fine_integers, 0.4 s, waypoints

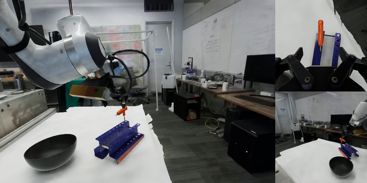R 635 -78 180, 45 -18 -88, -36 -93 1, 88. Camera 102 -216 362, 97 7 -22, 6 -100 -5
63485,-7763,18010,29057,-5323,7427,8800

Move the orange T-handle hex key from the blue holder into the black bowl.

64332,-8307,17978,28925,-5343,7714,8800
